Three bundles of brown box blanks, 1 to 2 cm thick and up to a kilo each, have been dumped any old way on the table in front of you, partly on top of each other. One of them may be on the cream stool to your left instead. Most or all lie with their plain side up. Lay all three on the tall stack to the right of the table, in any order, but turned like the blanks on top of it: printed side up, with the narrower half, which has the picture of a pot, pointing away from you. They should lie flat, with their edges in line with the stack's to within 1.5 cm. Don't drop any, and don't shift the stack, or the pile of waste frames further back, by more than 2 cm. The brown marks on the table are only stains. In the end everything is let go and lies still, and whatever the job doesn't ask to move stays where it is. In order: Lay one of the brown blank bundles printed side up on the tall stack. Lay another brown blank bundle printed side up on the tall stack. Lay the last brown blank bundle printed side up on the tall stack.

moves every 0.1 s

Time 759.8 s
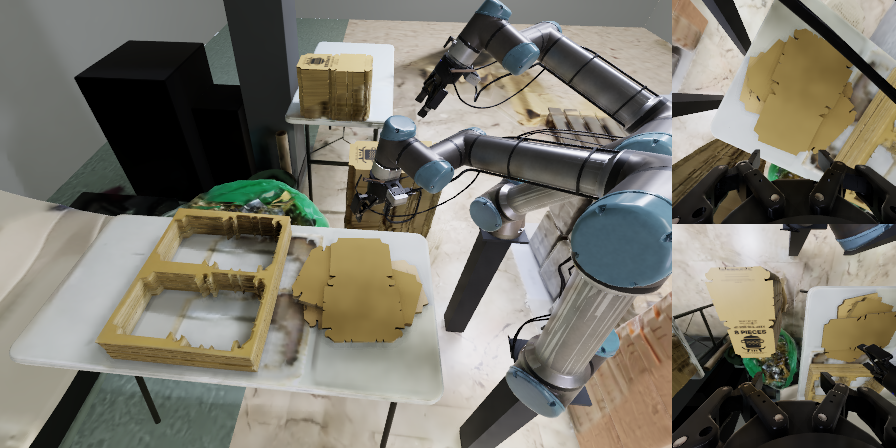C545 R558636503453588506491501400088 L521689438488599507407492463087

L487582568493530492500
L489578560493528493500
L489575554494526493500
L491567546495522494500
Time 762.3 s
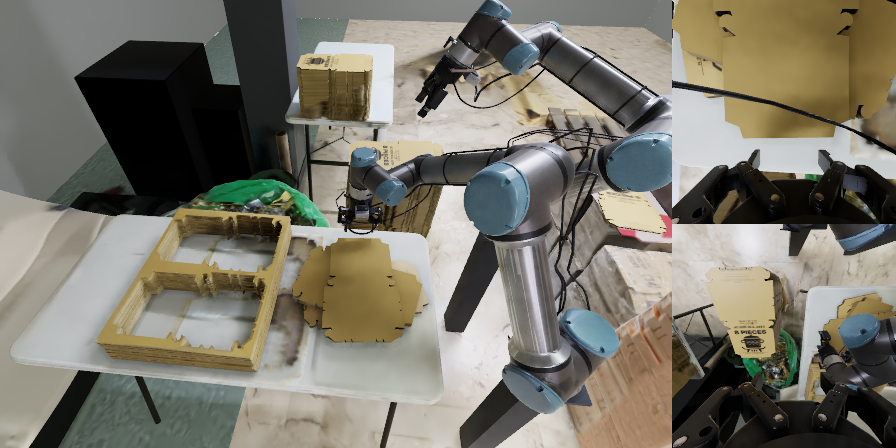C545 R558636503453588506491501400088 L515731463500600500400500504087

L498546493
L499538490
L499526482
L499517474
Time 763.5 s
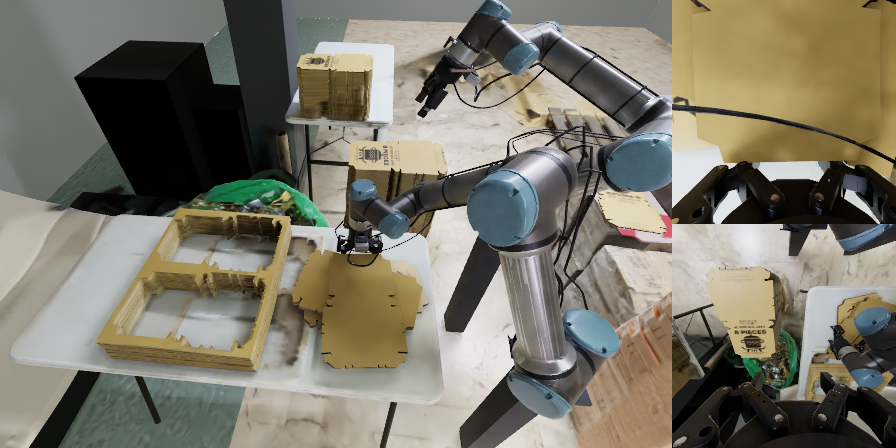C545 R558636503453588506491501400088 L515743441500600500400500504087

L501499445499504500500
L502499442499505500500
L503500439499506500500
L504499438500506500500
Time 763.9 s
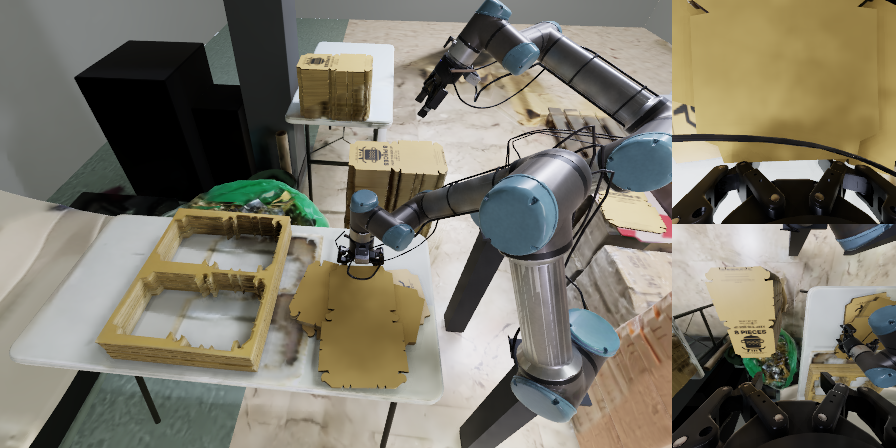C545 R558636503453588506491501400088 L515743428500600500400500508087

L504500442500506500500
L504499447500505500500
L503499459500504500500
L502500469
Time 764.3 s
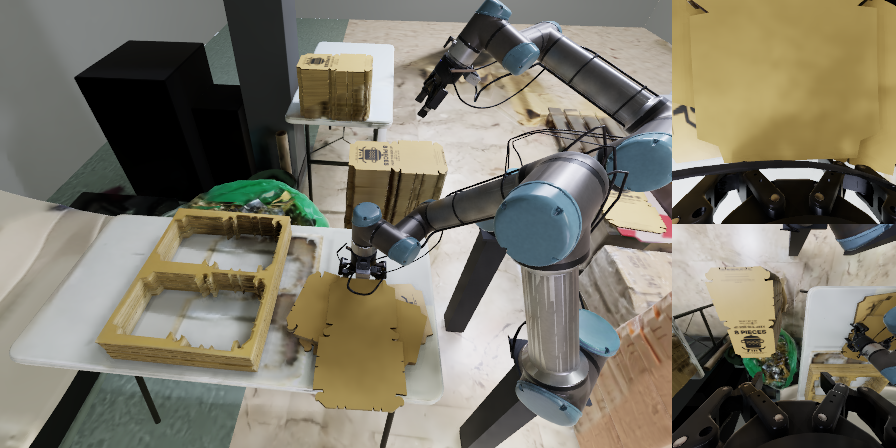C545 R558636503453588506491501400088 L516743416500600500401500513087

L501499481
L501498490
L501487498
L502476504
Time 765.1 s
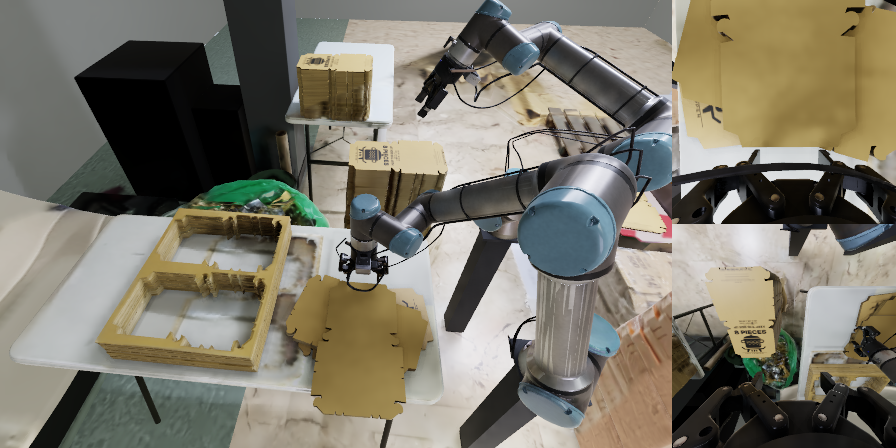C545 R558636503453588506491501400088 L516730412505600500401505511087

L493436419504476471478
L491442398506470464490
L490451384510464460492
L490458376514460458500
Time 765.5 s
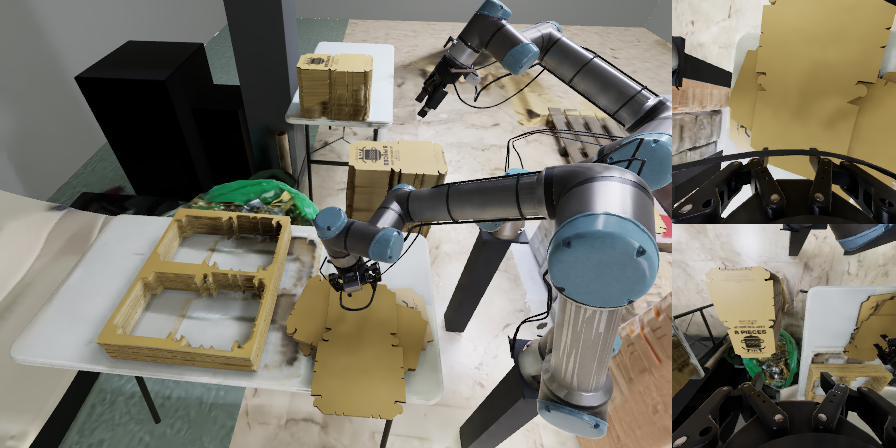C545 R558636503453588506491501400088 L514716390532594508406533489065

L489468371519456458500
L488474369522452459500
L487483368525449462500
L485490368527447464500
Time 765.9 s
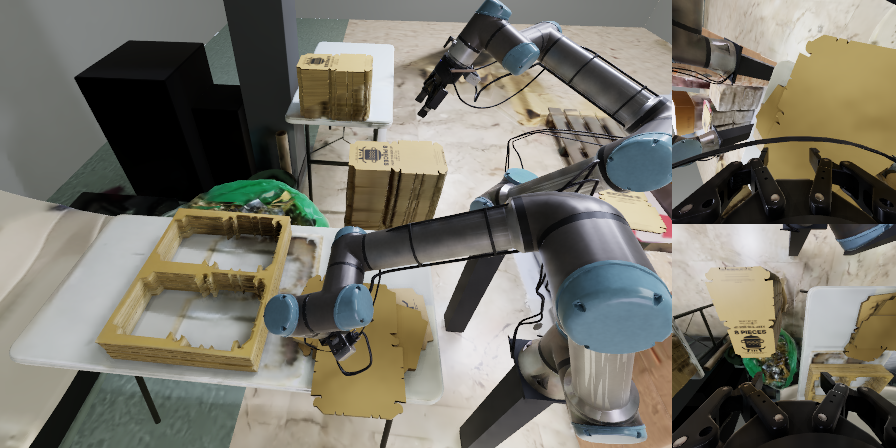C545 R558636503453588506491501400088 L511710359553575539433565466065

L484499368529444468500
L483506369530442471500
L484513374530443475500
L484518380528444478500
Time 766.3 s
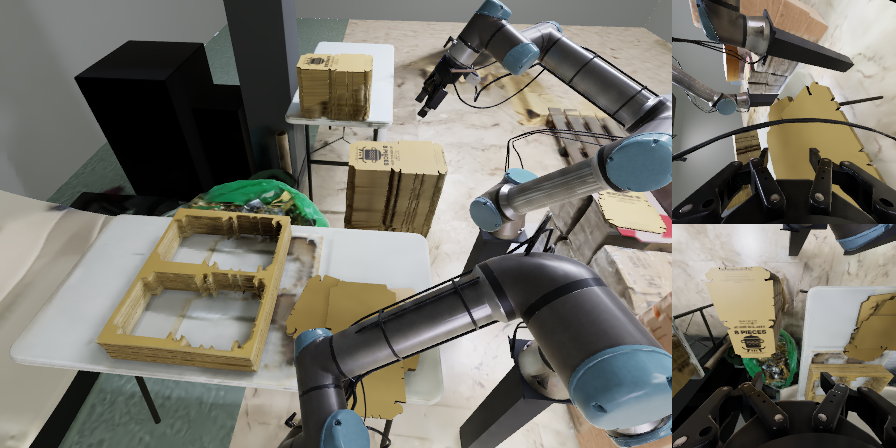C545 R558636503453588506491501400088 L507711328541548577470587461065

L487518400523453483500
L489517419519462487500
L493513445513474492500
L496508466508484495500
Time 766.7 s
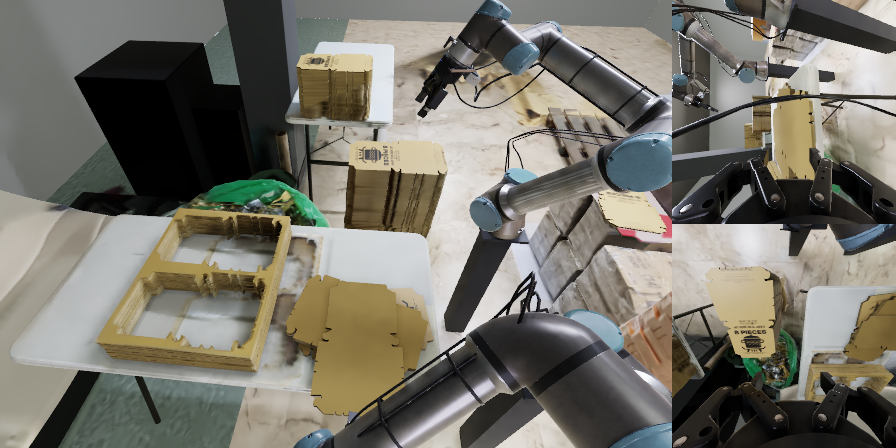C545 R558636503453588506491501400088 L504715308517530594493595471065

L498505481504492497500
L500502490502496498500
L500501495
L501501497
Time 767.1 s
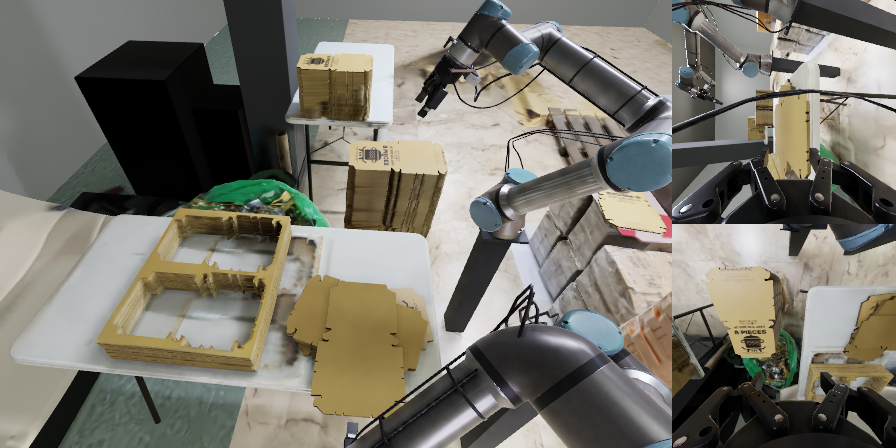C545 R558636503453588506491501400088 L503716304512527595496596473065

L501500499
hold
hold
hold
hold
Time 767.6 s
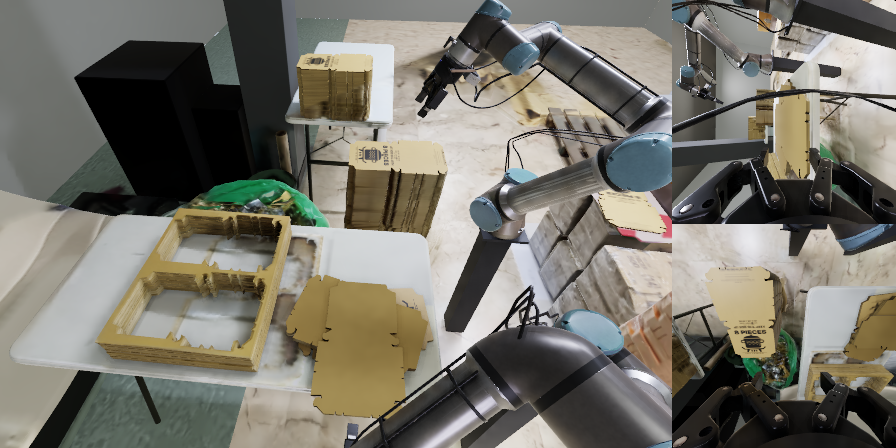C545 R558636503453588506491501400088 L503716304512527596497596473065

R497502496496502498474 L502505502503500500500
R494505492492504496474 L503509504505500500500
R487511482482510491474 L506520508512499499500
R481515474474514487490 L508529512518498499500
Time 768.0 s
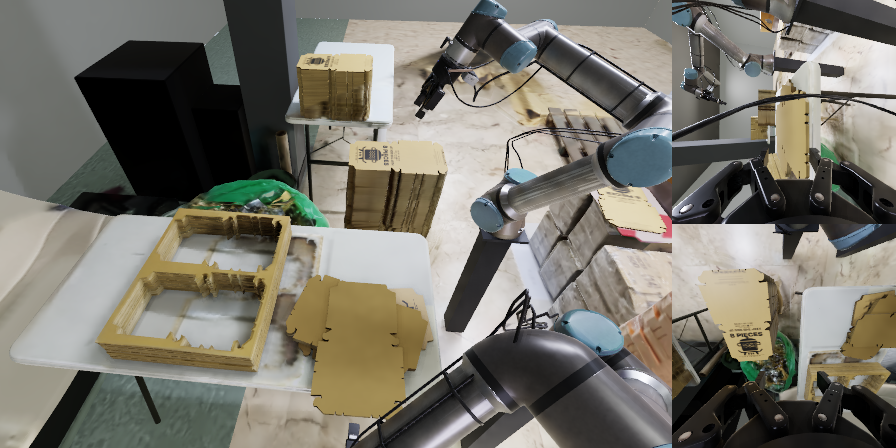C545 R556638501456590501487495401073 L504718305512523597497597477065

R475521464466521480481 L510535519521498498500
R470525456460525474495 L511539525522497498500
R467528451458529468500 L510535532518498498500
R466530448458530463500 L509529539514498499500
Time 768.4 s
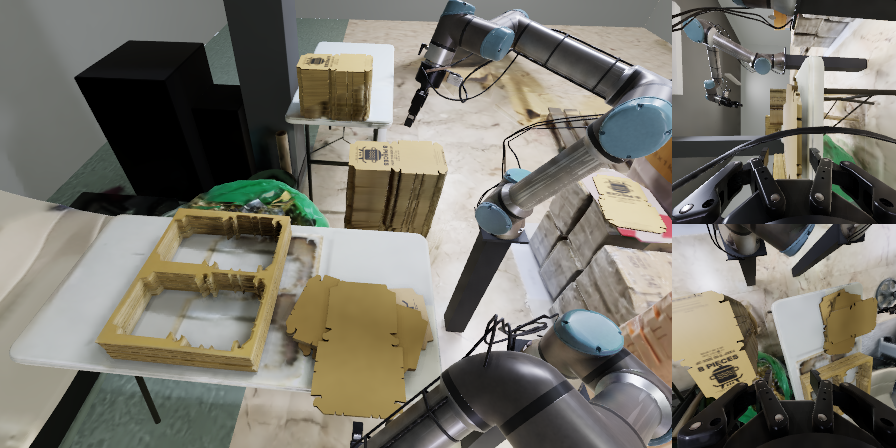C545 R550643492472594479465469411061 L507726310510506599499600494065

R466531446461531458500 L507521541509499499480
R467531446464531454500 L506515542505499500480
R468531446469531450500 L504509537502500500480
R469531446473530447500 L503506532
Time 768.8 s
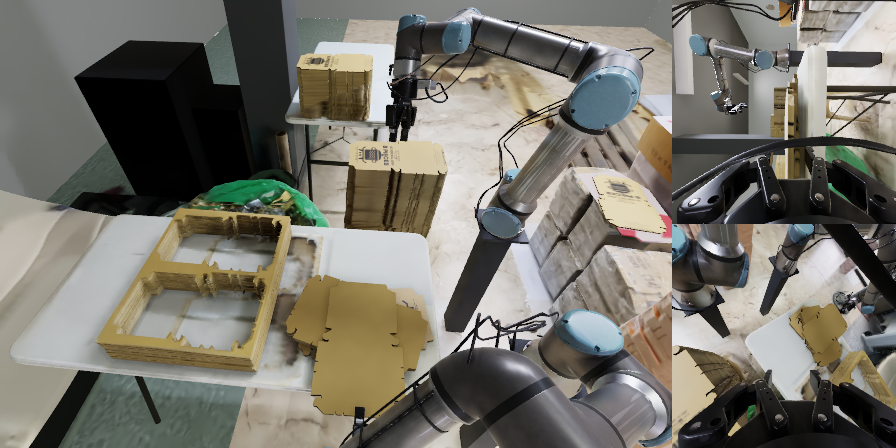C545 R542651479497588453432464436061 L509731320510500600500600500049

R470532447478529444500 L502502523500500500460
R471532447481528442500 L501500515500500500460
R472532448486526440500 L500499509500500500460
R473531449490524438500 L500499505500500500460
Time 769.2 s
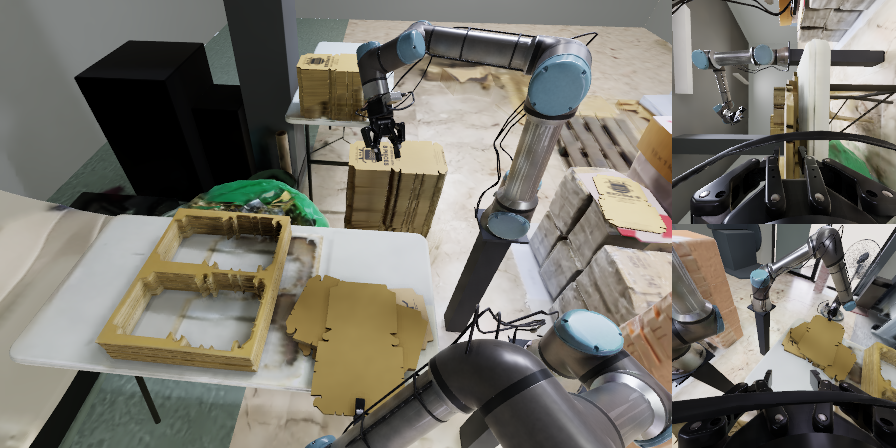C545 R535658466523574436409493459061 L509731324509500600500600500024

R474531450494521437500 L499498503500500501468
R475531450497518435500 L499498502500500501483
R476531451502516435500 L499494501500500501490
R477531451505513434500 L499490500500500501490
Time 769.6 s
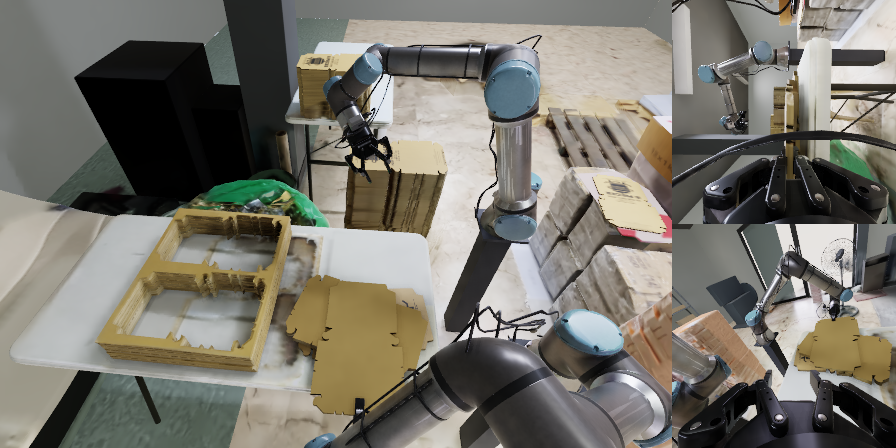C545 R529666454546552428413541474061 L509731325509500600500600500010

R478531452509510434500 L500480501500501500490
R479531452511508434500 L501472503
R480531453514505435500 L503459510500507500490
R481531453516503435500 L505450517500511500490
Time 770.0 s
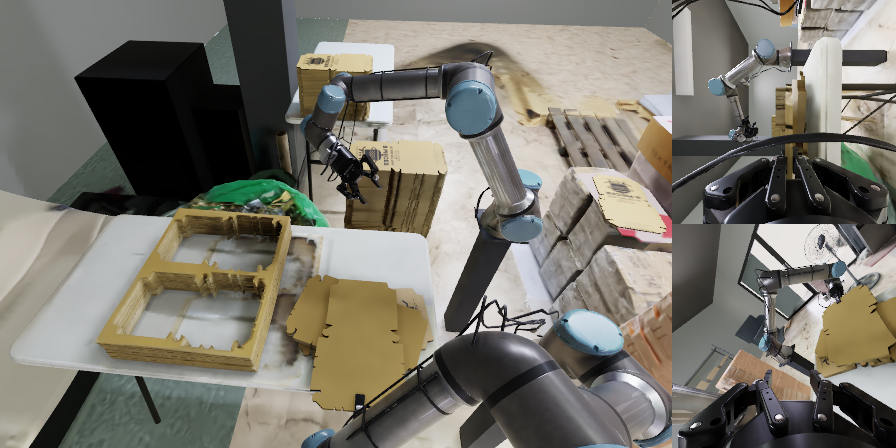C545 R523673443563527427446583485061 L509725326511500599500600500010

R487531454516501441500 L508442530500518500490
R493531454515499447500 L510437541500524500490
R503530457512499460500 L513435553500529500490
R511528460509499470500 L516436561500533500490
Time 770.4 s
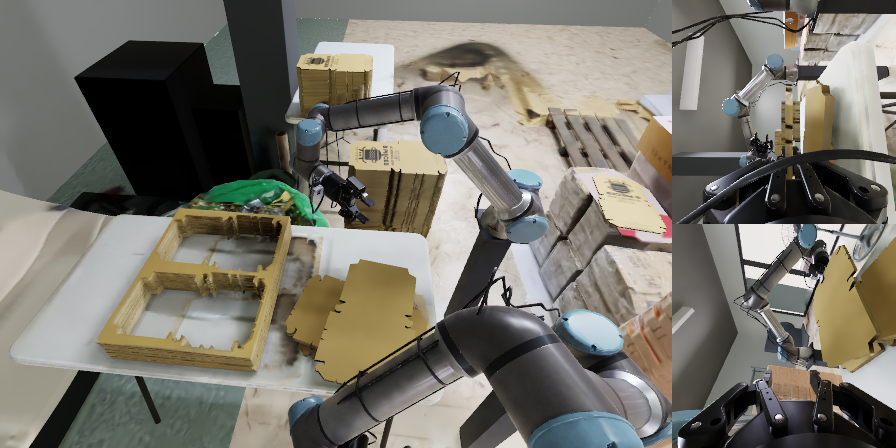C545 R521680432570506429487599496061 L511710335529500596500600500010

R515523467506499482500 L518439568500534500490
R516519474503499489500 L519442573500535500490
R512513483502500494500 L520446578500536500490
R508508489 L520450582500536500490
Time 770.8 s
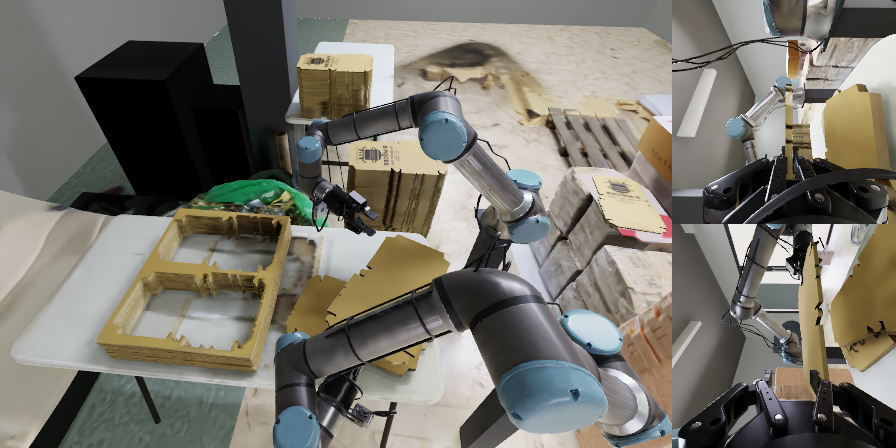C545 R524685425571500429499600499061 L516696353555500583500600501010

R505505494 L520456580500534500490
R503502497 L519462578500531500490
R501500498 L516470565500525500490
L513477552500520500490
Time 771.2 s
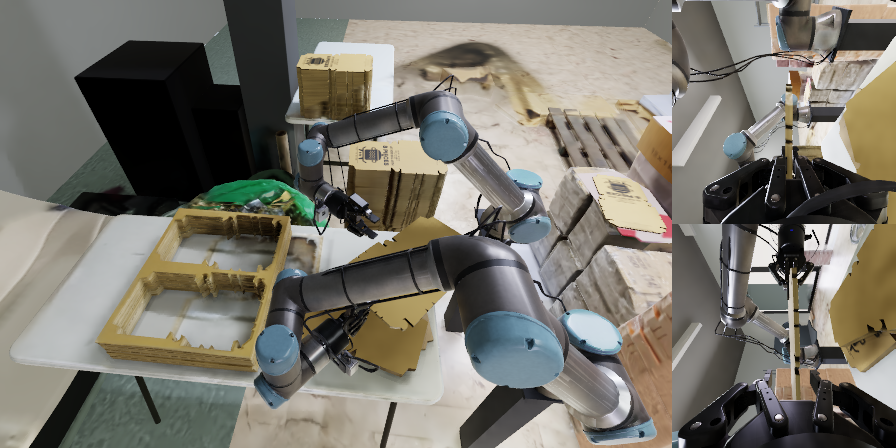C545 R525686424571500429500600500061 L520687371575500566500600501010

L509485535500514500490
L505491521500508500490
L503495511500505500490
L501497505
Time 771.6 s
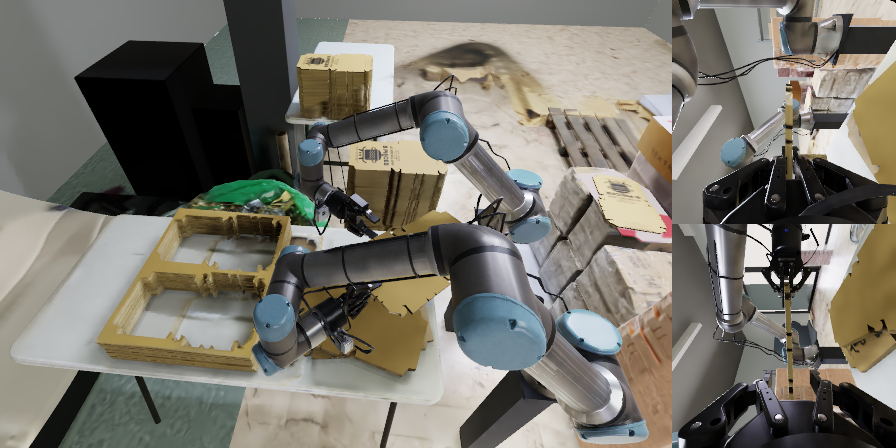C545 R525686424570500429500600500061 L522684378580500559500600501010

L500499501
hold
hold
hold
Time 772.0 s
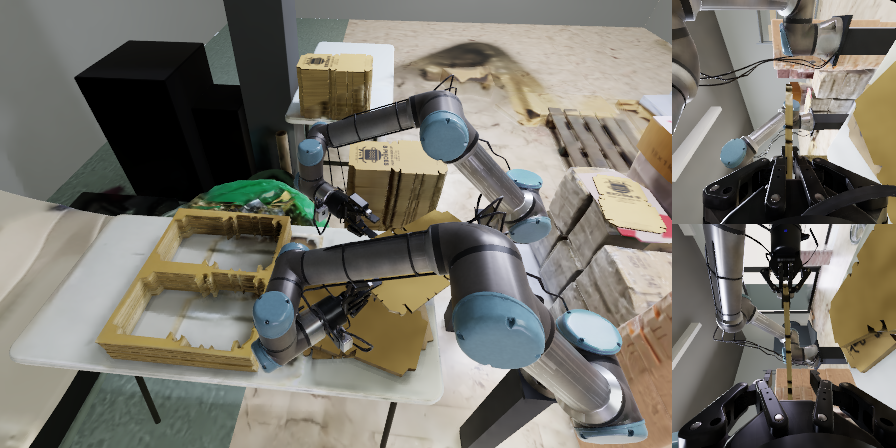C545 R525685424570500429500600500061 L522684378581500558500600501010

hold
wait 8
R504501497
R507501494
R514501486
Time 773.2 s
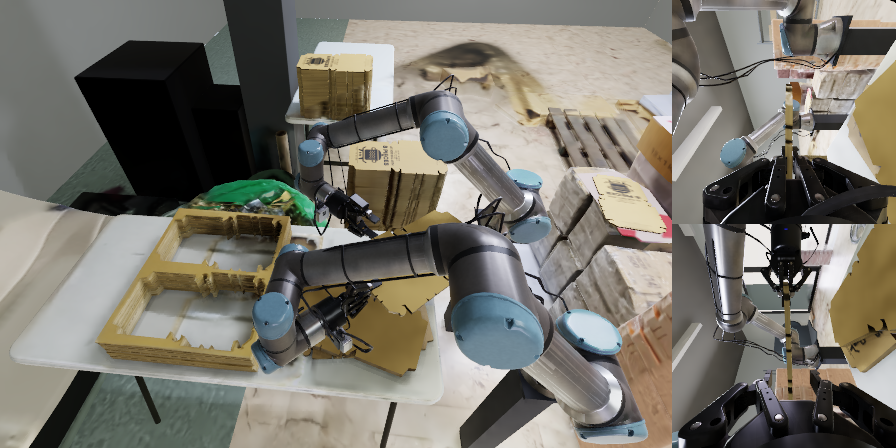C545 R526686423570499429501600500061 L522684378581500559500600501010

R520500479
R526499473500500501473
R530499469500500501473
R529499471500500501473
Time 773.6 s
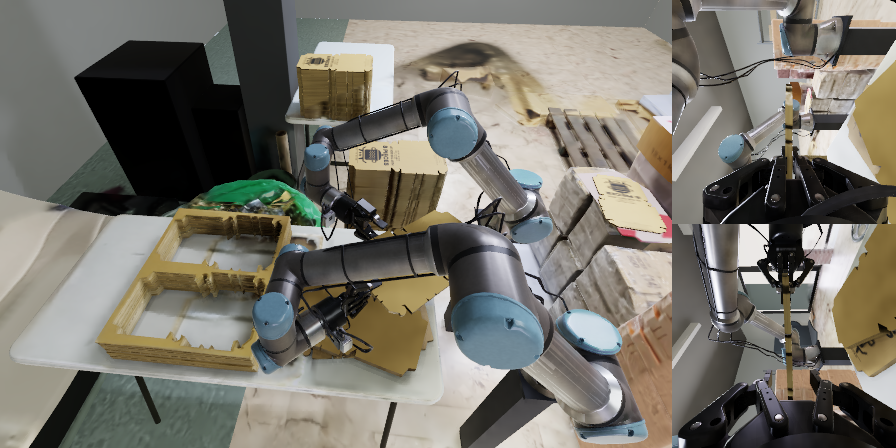C545 R531686418570500429500600500057 L522684378581500559500600501010

R527498473
R520498480500500501480
R515498485500500500494
R509499490500500500466
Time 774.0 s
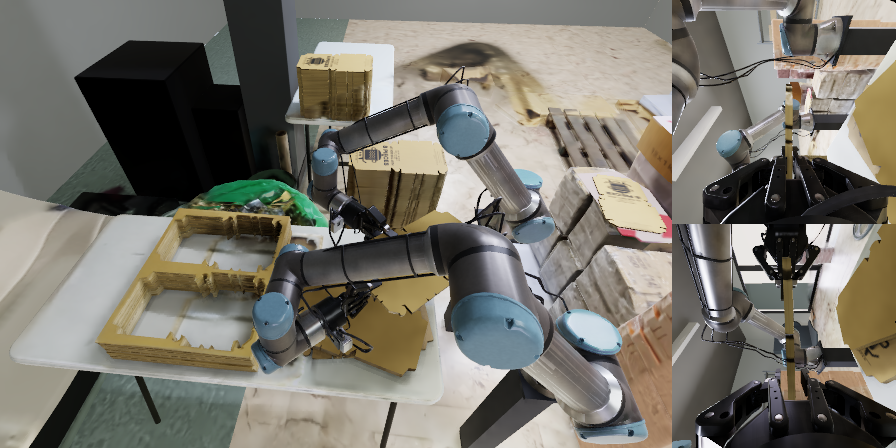C545 R536686413570500429500600500034 L522684378581500559500600501010

R505499494500500500466
R503499496500500501466
R502499498
R501499499500500501474
